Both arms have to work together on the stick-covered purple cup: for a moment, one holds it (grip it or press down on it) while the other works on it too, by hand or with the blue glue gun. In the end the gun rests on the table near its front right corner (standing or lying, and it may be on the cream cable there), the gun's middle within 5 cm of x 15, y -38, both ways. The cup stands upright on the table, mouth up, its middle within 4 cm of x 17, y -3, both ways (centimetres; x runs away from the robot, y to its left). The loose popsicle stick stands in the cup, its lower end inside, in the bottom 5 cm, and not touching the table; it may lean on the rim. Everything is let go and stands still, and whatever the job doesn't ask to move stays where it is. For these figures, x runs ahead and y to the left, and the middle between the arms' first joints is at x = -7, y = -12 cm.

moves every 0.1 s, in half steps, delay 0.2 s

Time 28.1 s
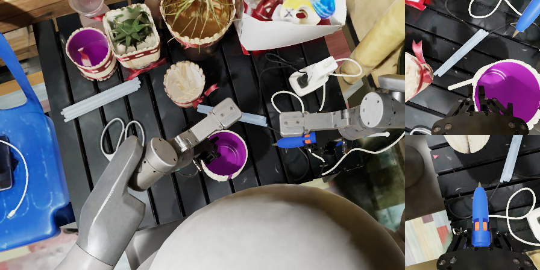C581 R553788291467594497496501600025e632673270 L501787292541585533562501422007e436728202

R487510506501500496490 L441500477500480498494
R487508504 L451502477498486500494
R491508503 L451502477498486500494
R496512501500498498490 L442500474500482500494e503490440
R496510499 L452504475500486500494e505492450
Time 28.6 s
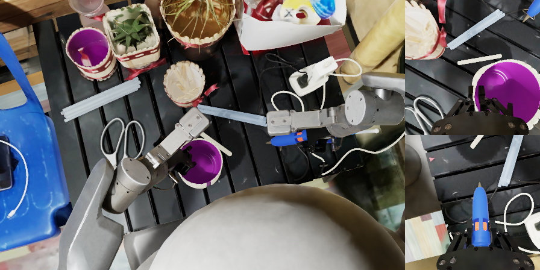C581 R551789292468595498495501600025e629676273 L489787287537585538571500430007e433726190

R497510495 L454504474498486498494
R501512496 L444502474498482500494
R501510494 L451502477500484502494
R501508494 L463504479500488500494
R499508494 L463506481500490498494
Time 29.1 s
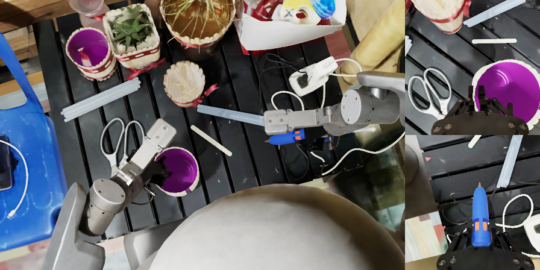C581 R550791293469595498495500600025e628678274 L475788281530585543581501442007e434723178

R499508494 L464508484498490500494
R499508494 L474506487498492500494
R501506494 L483506491
R501506496 L487510494500496500494
R501506496 L489512496
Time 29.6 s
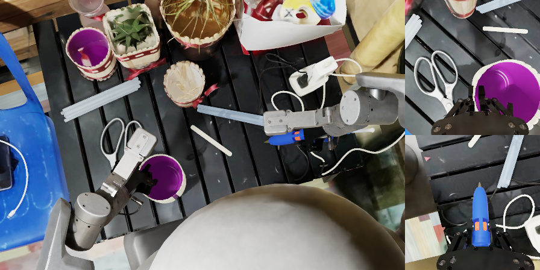C581 R550792293469595498495500600025e628678275 L468789278528585545585500447007e434721172

R501506494 L492510497500496500494
R499506494 L494506499
R499506494 L496508497
R501506494 L492508499
R501506494 L492510499500498500494
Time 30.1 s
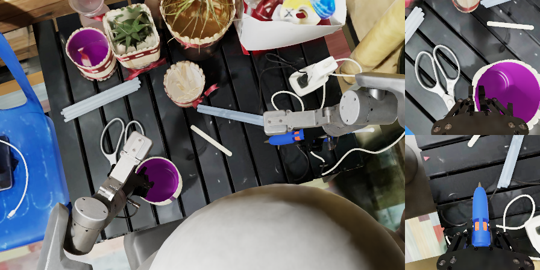C581 R550793293469595498495500600025e628679275 L466792277526585546586500449007e435721171

R501506494 L494506499
R499504494
R501504494
R501502494
R501502494
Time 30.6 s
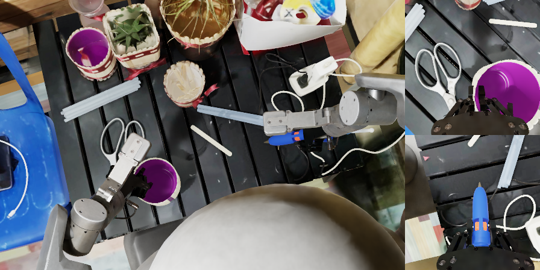C581 R550794293469595498495500600025e627679275 L465793276526585546587500450007e435721170

R499502496
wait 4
R506500499
R512502500
R516502499
R512502500
R506502499
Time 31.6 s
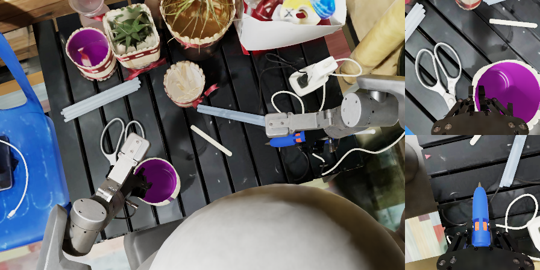C581 R551794292469595498494500600025e628679275 L465793276526585546587500450007e435720170

R504504501
R504504501
R502504500
R500504500
R500506502
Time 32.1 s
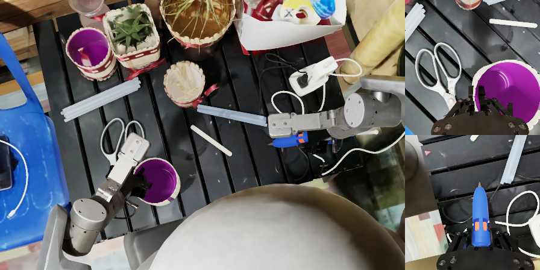C581 R552795292469595498494501600025e628678274 L465793276526585546587500450007e435720170

R502506502
R502504500
R500500500
hold
hold
